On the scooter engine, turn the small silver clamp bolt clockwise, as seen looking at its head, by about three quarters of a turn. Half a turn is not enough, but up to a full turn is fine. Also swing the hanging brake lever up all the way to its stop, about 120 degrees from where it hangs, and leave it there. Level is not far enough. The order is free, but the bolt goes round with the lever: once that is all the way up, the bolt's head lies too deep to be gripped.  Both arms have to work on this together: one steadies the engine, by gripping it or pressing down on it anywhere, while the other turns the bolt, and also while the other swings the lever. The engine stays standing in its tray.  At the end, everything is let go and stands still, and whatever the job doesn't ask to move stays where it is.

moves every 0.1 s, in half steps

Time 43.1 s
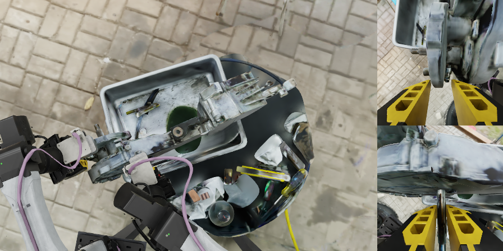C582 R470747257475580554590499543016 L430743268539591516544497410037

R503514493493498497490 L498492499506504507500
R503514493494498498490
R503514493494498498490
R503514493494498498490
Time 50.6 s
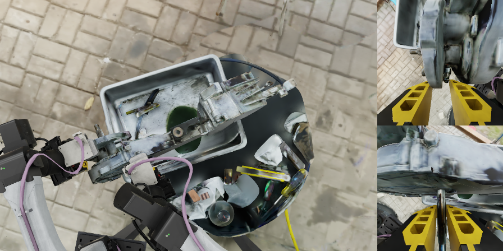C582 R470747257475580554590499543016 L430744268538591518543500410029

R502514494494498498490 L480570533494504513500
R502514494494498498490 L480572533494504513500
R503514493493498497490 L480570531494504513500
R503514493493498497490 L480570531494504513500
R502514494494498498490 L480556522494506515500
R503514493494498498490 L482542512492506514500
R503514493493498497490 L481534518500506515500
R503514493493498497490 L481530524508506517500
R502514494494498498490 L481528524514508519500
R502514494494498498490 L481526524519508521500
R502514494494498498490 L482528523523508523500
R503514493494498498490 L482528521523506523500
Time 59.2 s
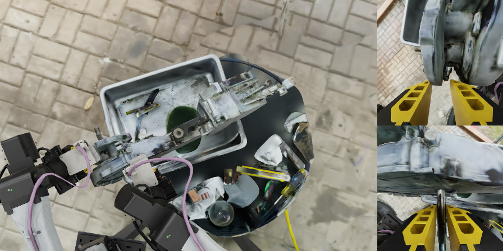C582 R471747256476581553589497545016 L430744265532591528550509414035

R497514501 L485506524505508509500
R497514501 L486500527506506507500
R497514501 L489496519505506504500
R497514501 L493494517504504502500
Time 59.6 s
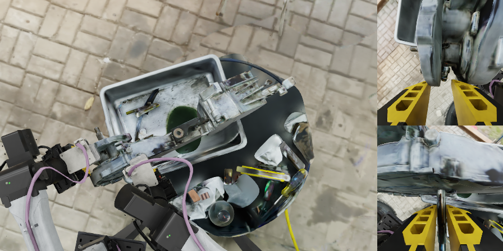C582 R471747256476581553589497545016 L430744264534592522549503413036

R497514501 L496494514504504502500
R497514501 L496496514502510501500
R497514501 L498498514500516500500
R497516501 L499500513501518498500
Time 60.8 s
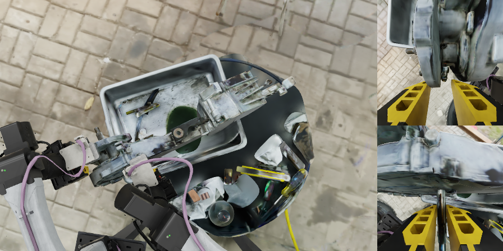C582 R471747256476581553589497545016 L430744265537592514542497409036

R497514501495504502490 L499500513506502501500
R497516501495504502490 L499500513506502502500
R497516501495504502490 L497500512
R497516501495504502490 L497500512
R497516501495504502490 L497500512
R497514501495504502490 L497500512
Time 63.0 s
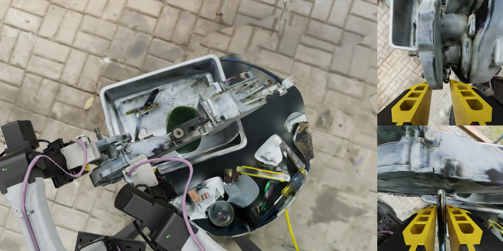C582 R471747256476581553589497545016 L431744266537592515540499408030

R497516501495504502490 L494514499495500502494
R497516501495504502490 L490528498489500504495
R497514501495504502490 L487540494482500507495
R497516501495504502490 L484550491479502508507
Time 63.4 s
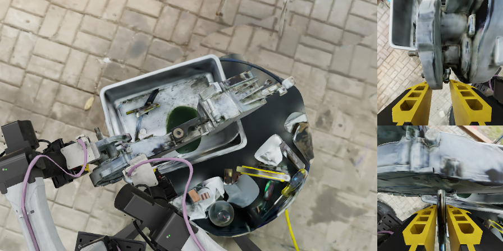C582 R471747256476581553589497545016 L431744266537592515540499408029

R497516501495504502490 L482554490476500509500
R497514501495504502490 L481560488475500509500
R497516501495504502490 L480566487472500510500
R497514501495504502490 L478572484469502511500
R497514501495504502490 L478572484469502511500
R497516501495504502490 L479576482469502511500
R497516501495504502490 L478580480467502512500
R497514501495504502490 L478582480467502512500
R497514501495504502490 L479582478467502512500
R497514501495504502490 L479584478468502513500
R497514501495504502490 L479584478468502513500
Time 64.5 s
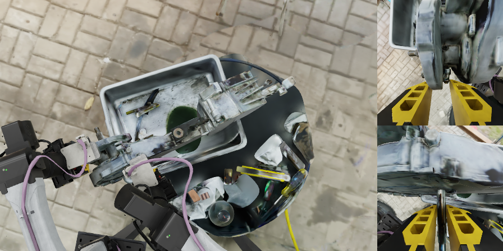C582 R471747256476581553589497545016 L431744266537592516540499409030

R497514501495504502490 L477584477467502512500
R497514501495504502490 L479582478465502511500
R497514501495504502490 L479582478465502511500
R497514501495504502490 L479582478465502511500
R497514501495504502490 L479582478465502511500
R497514501495504502490 L479582478465502511500
R497514501495504502490 L479582478465502511500
R497514501495504502490 L483560484473502508505
R497516501495504502490 L487536490482500507500
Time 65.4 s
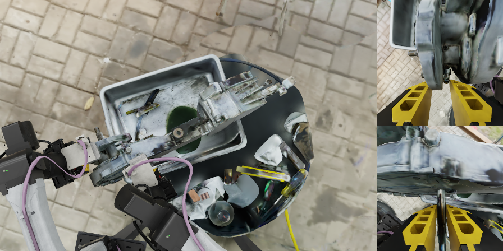C582 R471747256476581553589497545016 L431744266537592516541500409030

R497516501495504502490 L483526504492502508500
R497514501495504502490 L481518518502504510500
R497514501495504502490 L478520525508504512500
R498514499495504502490 L474518530511504515500
R497514501495504502490 L472518536516506518500
R497516501495504502490 L469516541520506519500
R498516499495504502490 L465514546524506521500
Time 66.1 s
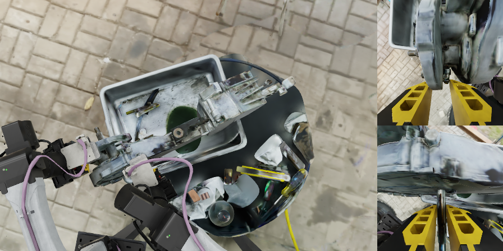C582 R471747256476581553589497545016 L431744266537592516541499409030

R497516501495504502490 L464514548525506524500
R497516501495504502490 L464514548528506525500
R498516499495504502490 L466514549532506527500
R497516501495504502490 L467514547532506527500
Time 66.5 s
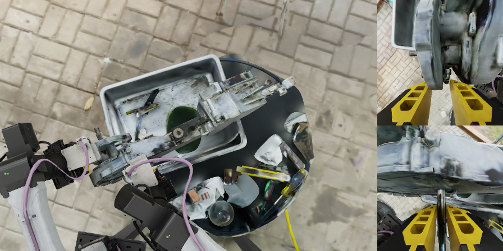C582 R471747256476581553589497545016 L431744266536591519540504409030

R497516501495504502490 L468514545530506526500
R498514499495504502490 L468514543527506524500
R497514501495504502490 L468512543525506524500
R499516502495504502490 L468512543523506523500
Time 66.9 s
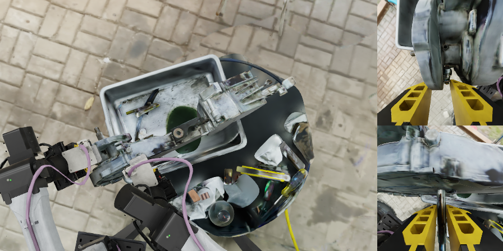C582 R471747256476581553589497545016 L431745266534591523541508409031

R497514501495504502490 L468512543521506522500
R497514501495502502490 L468512543521506522500
R497514501495502502490 L468512543521506522500
R499514502495504502490 L468512543521506522500
R497516501495504502490 L468512543521506522500
R497514501495502502490 L468512543519506521500
R499514502495502502490 L468512543519506521500
R499514502495502502490 L475508533513502514514
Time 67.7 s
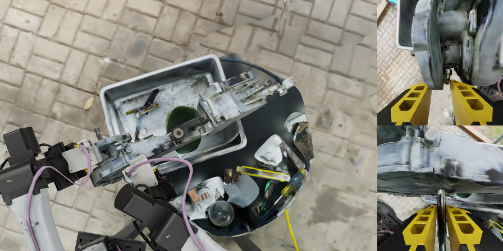C582 R471747256476581553589497545016 L430745266533591524540509409032

R497514501495504502490 L480506526507498509500
R497514501495504502490 L483504519501494507500
R499514502495504502490 L491502505494492499491
R499514502495502502490 L494498499493490497495
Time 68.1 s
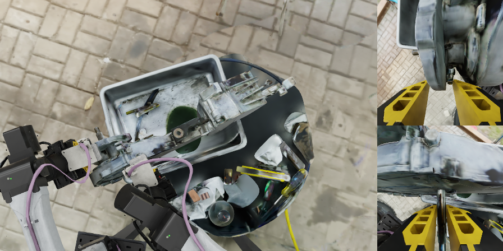C582 R471747256476581553589497545016 L430745267533592523541508409039

R497514501495502502490 L497494497493488497494
R497514501495502502490 L502492496492488494500
R499514502495504502490 L502492496493488495500
R497516501495504502490 L501494498489488491500
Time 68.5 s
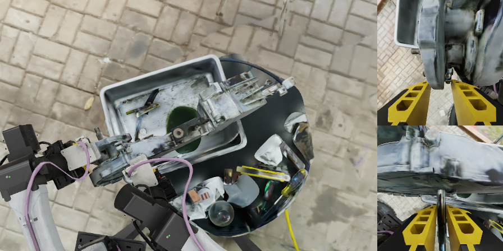C582 R471747256476581553589497545016 L430744266534592521545504411035

R497514501495502502490 L499496497481486488500
R499514502495502502490 L501498498480488487500
R499514502495502502490 L501498498483490488500
R497516501495504502490 L501498498491492492500
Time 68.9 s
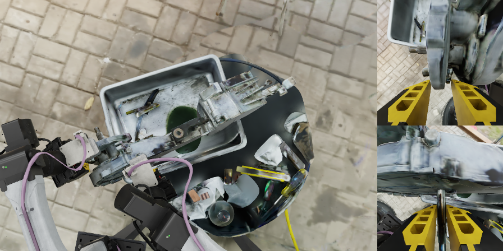C582 R471747256476581553589497545016 L430745266537592514548494412035

R497516501495504502490 L501496498496494494500
R499514502495502502490 L500496500498496495500
R499514502495502502490 L500496500498496495500
R497516501495502502490 L500496500498496495500
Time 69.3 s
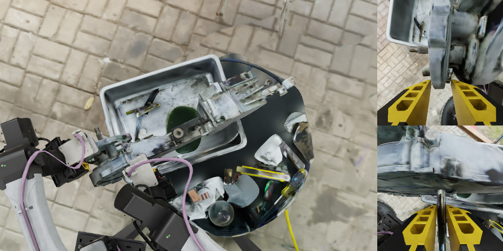C582 R471747256476581553589497545015 L430744266538592513549492413035

R497514501495504502490
R499514502495504502490
R499514502495502502490
R497516501495502502490
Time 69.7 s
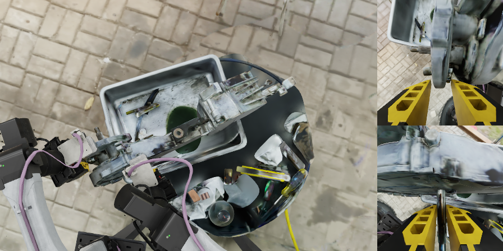C582 R471747256476581553589497545015 L430744266539591513550492414035

R497516501495502502490
R499516502495504502490
R499516502495504502490 L501500498500500500495
R499516502495502502490 L501500498501500503495
R499514502495502502490 L494514499499502506490
R497514501495502502490 L488528502498502510492
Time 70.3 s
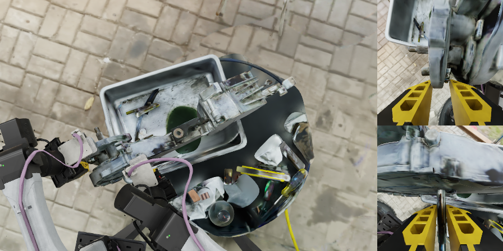C582 R471747256476581553589497545015 L430744266539591512550490414029

R497516501495504502490 L488528502500502511494
R497514501495504502490 L483528508508504517495
R499514502495502502490 L480526515519506521495
R499514502495502502490 L477524523523506523505
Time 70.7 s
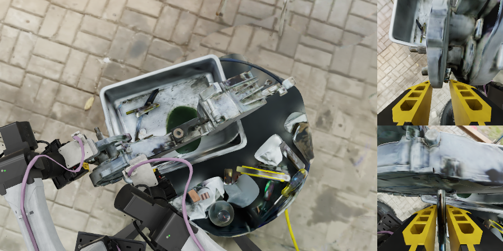C582 R471747256476581553589497545015 L430744266537591517550496414029

R497514501495502502490 L473522528522506525500
R497514501495504502490 L471522533522506525500
R497514501495504502490 L468520539524508525500
R499514502495502502490 L467520542523506527500
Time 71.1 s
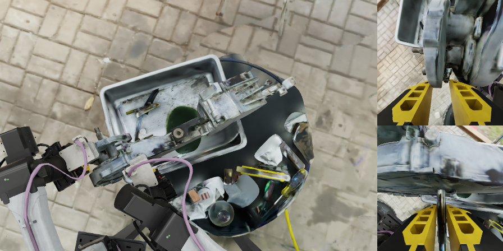C582 R471747256476581553589497545015 L430744266535591523550502414029

R499514502495502502490 L468520539525506528500
R499514502495502502490 L467522536527506529500
R497514501495504502490 L469522537525506528500
R497514501495504502490 L470522535521506527500
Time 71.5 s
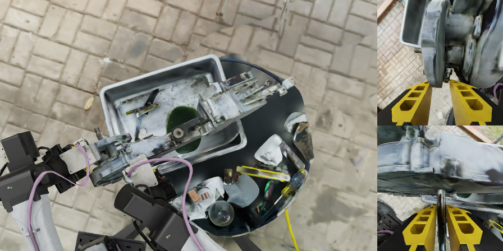C582 R471747256476581553589497545016 L430744266533590528551509414030

R499514502495504502490 L470522535518508525500
R499514502495502502490 L470522535516508524500
R499514502495502502490 L470522535514508523500
R497514501495502502490 L470522535514508523500
R497514501495504502490 L470522535514508523500
R497514501495504502490 L470522535514508523500
R499514502495502502490 L470522535514508523500
R499514502495502502490 L470522535514508523500
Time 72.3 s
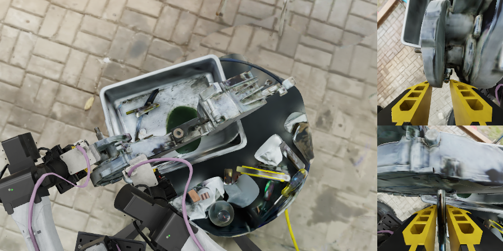C582 R471747256476581553589497545015 L430744266532590530551510414030

R497514501495502502490 L476518527506508518514
R497514501495504502490 L481516520501508513505
R499514502495504502490 L485512515496506509500
R499514502495502502490 L494502504494506504495
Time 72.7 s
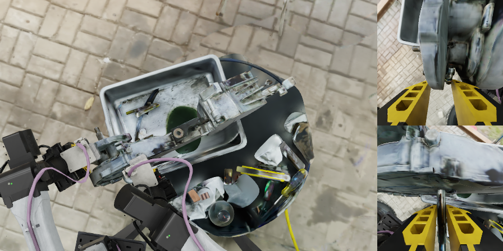C582 R471747256476581553589497545015 L429746266533591526549507413036

R499514502495502502490 L495494502497506503500
R497514501495502502490 L498490499496506500500
R498516499495502502490 L503488497494506498500
R499514502495504502490 L503492497489500495500
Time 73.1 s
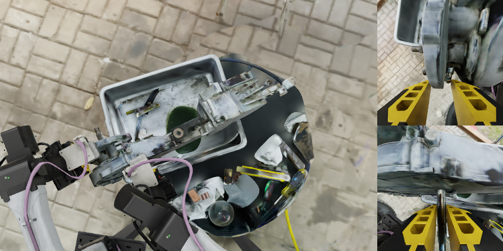C582 R471747256476581553589497545015 L430745266535591521548502413035

R499516502495504502490 L503496497483496493500
R499516502495502502490 L503498497483496493500
R499514502495502502490 L503498497486498492500
R499516502495502502490 L503498499492500494500
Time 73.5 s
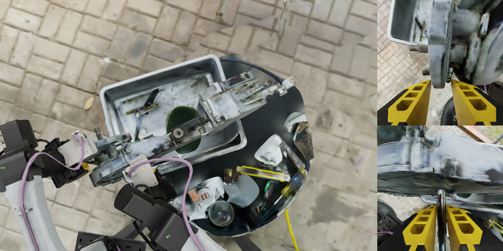C582 R471747256476581553589497545015 L430745266538592514550493413035

R498514499495502502490
R498514499495504502490
R499516502495504502490
R499514502495502502490
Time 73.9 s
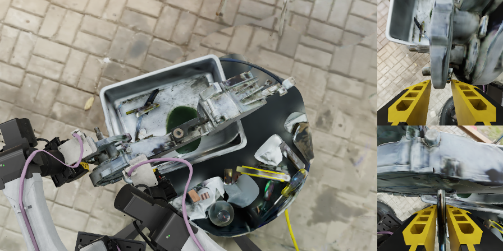C582 R471747256476581553589497545015 L430745266539591513550491414035

R499514502495502502490
R499516502495502502490
R497514501495504502490
R499514502495504502490 L500500496
R499514502495502502490 L499500493
R499516502495502502490 L499500493
R499514502495502502490 L500500496
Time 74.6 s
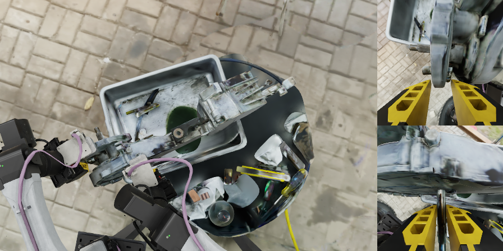C582 R471747256476581553589497545015 L430745266539591513550491414035

R497514501495504502490 L502500496
R497514501495504502490
R499514502495504502490
R499514502495502502490
R499514502495502502490
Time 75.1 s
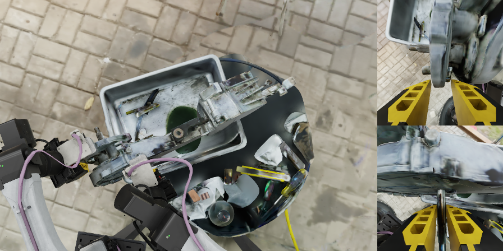C582 R471747256476581553589497545015 L430745266539591513550491414035

R499514502495502502490
R497514501495502502490
R497516501495504502490
R499514502495504502490
R499514502495504502490
R499514502495502502490
R499516502495502502490 L501498498501500503483
R499516502495502502490 L499498502501500503483
R499516502495504502490 L487508520508500508490
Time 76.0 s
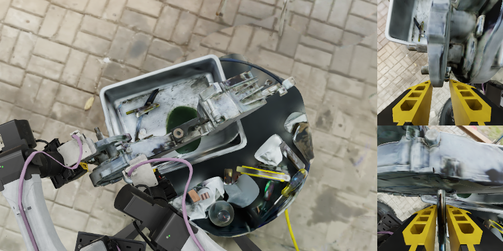C582 R471747256476581553589497545015 L430744265539591513549491414029

R497514501495504502490 L478516536514500513490
R499514502495504502490 L471522546517502516490
R499514502495502502490 L471524548516502518490
R499514502495502502490 L464528548519502521490
R499514502495502502490 L461530546521504527490
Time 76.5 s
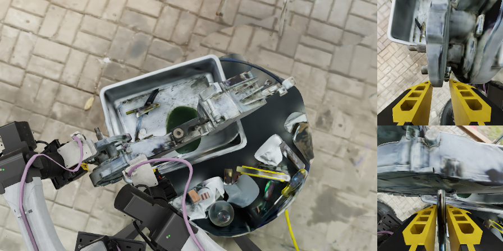C582 R471747256476581553589497545015 L430744265538591515550493413029

R499514502495504502490 L457528554527504529490
R497514501495504502490 L455524559527506529490
R499514502495504502490 L453522565529506530490
R499514502495502502490 L450518570530506530490
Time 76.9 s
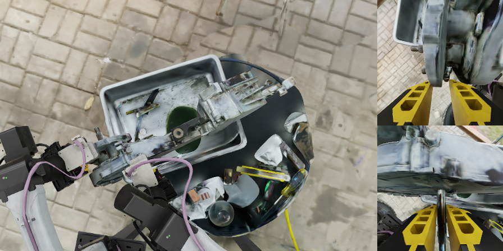C582 R471747256476581553589497545015 L430744265536591521550501413029

R499514502495502502490 L449516574532508533490
R499514502495502502490 L449516574533508534490
R497514501495504502490 L449514574537508535490
R497514501495504502490 L450514572537508535490
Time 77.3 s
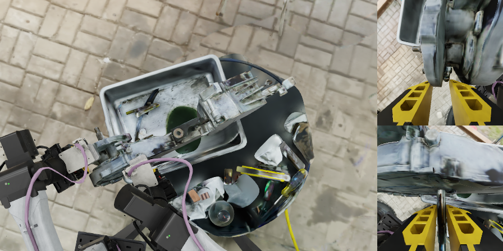C582 R471747256476581553589497545016 L430744265534591526549506413029

R499514502495504502490 L450514570534508536490
R499514502495502502490 L450514570531506535490
R499514502495502502490 L451514568528506532490
R499514502495502502490 L451514568524506530490
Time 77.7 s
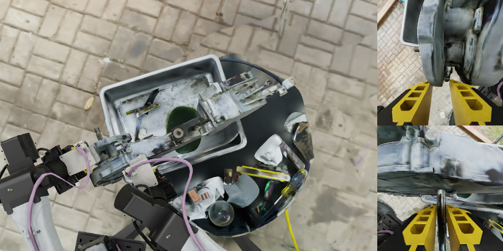C582 R471747256476581553589497545016 L429744265532590529549511413029

R497514501495504502490 L451514568524506530490
R497514501495504502490 L451514568522506529490
R499514502495504502490 L451514568522506529490
R499514502495502502490 L451514568522506529490
R499514502495502502490 L451514568522506529490
R499514502495502502490 L464510554515504522514
R499514502495504502490 L471508542506504516506
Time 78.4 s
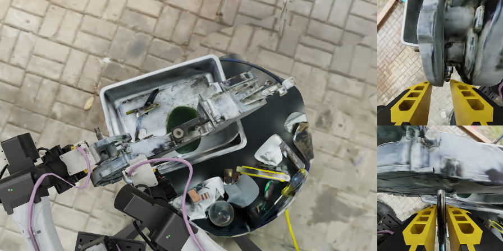C582 R471747256476581553589497545016 L429745266530590530547513413035

R497514501495504502490 L477504534501504509500
R499516502493502501490 L488500519495500502500
R499514502495502502490 L491494516496500500500
R500514500495502502490 L494492513496500500500
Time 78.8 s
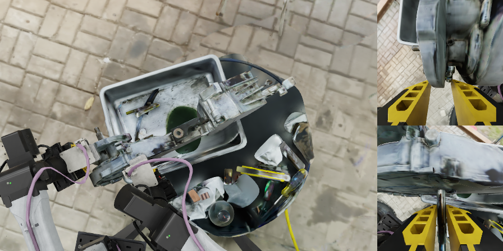C582 R471747256476581553589497545016 L429745266532591525546508412035

R498514499493502501490 L497490507496498498500
R499516502493504501490 L500490504494498498500
R499514502495504502490 L504492502493498495500
R499514502495502502490 L504494502493500495500
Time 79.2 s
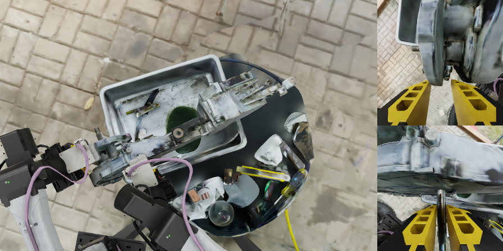C582 R471747256476581553589497545016 L429744265533592523546506412035

R499514502495502502490 L502496505486494492500
R499516502493502501490 L501498507481490488500
R497514501495502502490 L500498511481492488500
R498514499495502502490 L499500506481494488500
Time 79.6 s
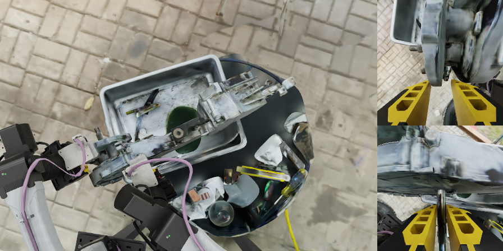C582 R471747256476581553589497545016 L430744265536592516548497412035

R498516499493502501490 L500500504488496493500
R499514502495504502490 L500498504492496494500
R499514502495504502490 L499498506495496496500
R499514502495502502490 L499498508497496497500
